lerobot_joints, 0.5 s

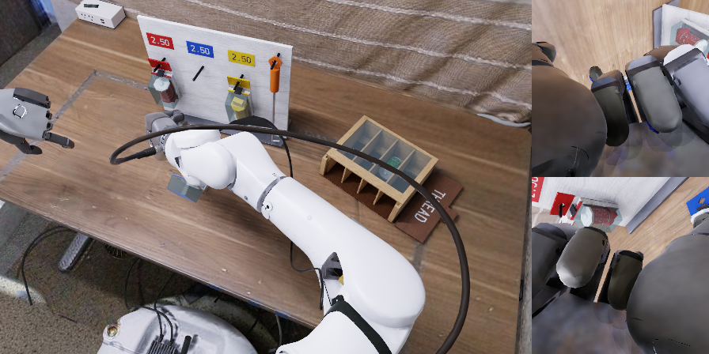R joints 11 -49 -82 -116 -87 29 15, 567 21 175, 68 -10 -73, -14 -99 0, 66, tips -20 -128 239, -20 -202 239, 4 -138 136, 28 -137 128, 37 -151 114. L joints 54 71 -3 -104 50 -62 -16, 446 289 184, 28 20 -94, 57 -82 0, 42, tips -58 143 222, -55 192 223, -24 140 125, -1 144 121, 16 150 113. Camera 84 -330 901, 52 18 -84, 33 -94 0
{"right_j1.pos": 11.2, "right_j2.pos": -49.1, "right_j3.pos": -81.6, "right_j4.pos": -115.9, "right_j5.pos": -87.0, "right_j6.pos": 28.7, "right_j7.pos": 15.3, "right_grip.pos": 71, "right_thumb_x.pos": -20.4, "right_thumb_y.pos": -127.9, "right_thumb_z.pos": 239.0, "right_index_x.pos": -19.7, "right_index_y.pos": -202.4, "right_index_z.pos": 239.1, "right_middle_x.pos": 3.6, "right_middle_y.pos": -138.4, "right_middle_z.pos": 135.8, "right_ring_x.pos": 28.3, "right_ring_y.pos": -136.7, "right_ring_z.pos": 127.7, "right_little_x.pos": 36.5, "right_little_y.pos": -150.9, "right_little_z.pos": 113.9, "left_j1.pos": 53.8, "left_j2.pos": 71.0, "left_j3.pos": -2.9, "left_j4.pos": -104.4, "left_j5.pos": 49.7, "left_j6.pos": -62.4, "left_j7.pos": -16.1, "left_grip.pos": 44, "left_thumb_x.pos": -58.0, "left_thumb_y.pos": 142.6, "left_thumb_z.pos": 222.4, "left_index_x.pos": -54.9, "left_index_y.pos": 191.8, "left_index_z.pos": 223.1, "left_middle_x.pos": -24.3, "left_middle_y.pos": 140.5, "left_middle_z.pos": 124.7, "left_ring_x.pos": -0.7, "left_ring_y.pos": 144.2, "left_ring_z.pos": 121.2, "left_little_x.pos": 16.1, "left_little_y.pos": 150.3, "left_little_z.pos": 113.3}

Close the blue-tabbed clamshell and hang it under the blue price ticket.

{"right_j1.pos": -2.8, "right_j2.pos": -53.3, "right_j3.pos": -88.5, "right_j4.pos": -132.9, "right_j5.pos": -113.6, "right_j6.pos": 15.7, "right_j7.pos": 34.2, "right_grip.pos": 78, "right_thumb_x.pos": -20.9, "right_thumb_y.pos": -126.1, "right_thumb_z.pos": 239.1, "right_index_x.pos": -20.7, "right_index_y.pos": -204.5, "right_index_z.pos": 239.2, "right_middle_x.pos": 3.6, "right_middle_y.pos": -138.4, "right_middle_z.pos": 135.9, "right_ring_x.pos": 28.3, "right_ring_y.pos": -136.7, "right_ring_z.pos": 127.7, "right_little_x.pos": 36.5, "right_little_y.pos": -150.9, "right_little_z.pos": 113.9, "left_j1.pos": 53.8, "left_j2.pos": 71.0, "left_j3.pos": -2.9, "left_j4.pos": -104.4, "left_j5.pos": 49.7, "left_j6.pos": -62.4, "left_j7.pos": -16.1, "left_grip.pos": 47, "left_thumb_x.pos": -57.6, "left_thumb_y.pos": 143.4, "left_thumb_z.pos": 222.2, "left_index_x.pos": -54.8, "left_index_y.pos": 191.5, "left_index_z.pos": 223.0, "left_middle_x.pos": -24.3, "left_middle_y.pos": 140.5, "left_middle_z.pos": 124.6, "left_ring_x.pos": -0.7, "left_ring_y.pos": 144.1, "left_ring_z.pos": 121.2, "left_little_x.pos": 16.1, "left_little_y.pos": 150.4, "left_little_z.pos": 113.2}
